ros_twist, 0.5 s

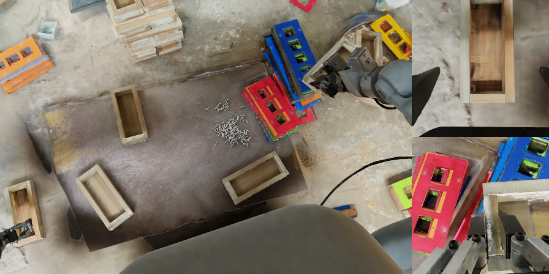R 457 -429 182, 48 26 -84, 47 -88 0, 13. L 336 502 102, 45 0 -89, 0 -100 0, 100. Camera 104 11 1201, 27 -9 -96, -30 -95 0

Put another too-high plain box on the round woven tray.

right_twist: {linear: {x: 0.093, y: -0.258, z: -0.037}, angular: {x: 0.01, y: 0.01, z: -0.60}}
right_gripper: {position: 0.000}
left_twist: {linear: {x: 0.000, y: 0.000, z: 0.000}, angular: {x: 0.00, y: 0.00, z: 0.00}}
left_gripper: {position: 0.101}
